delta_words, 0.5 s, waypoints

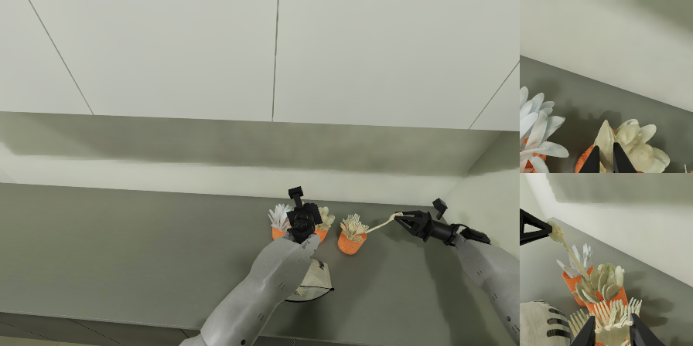R 498 622 462, -87 2 49, 47 30 83, 22. L 165 610 493, 21 46 86, 91 -40 0, 9. Base. Camera 864, 0 67 74, 100 0 0

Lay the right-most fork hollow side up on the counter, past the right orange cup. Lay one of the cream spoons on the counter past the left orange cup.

R right 44 up 25 near 6 tipnear 17 cw 15 tipright 16 close 5 L left 91 up 38 near 14 tipnear 7 cw 18 tipleft 10 close 5 B500500500
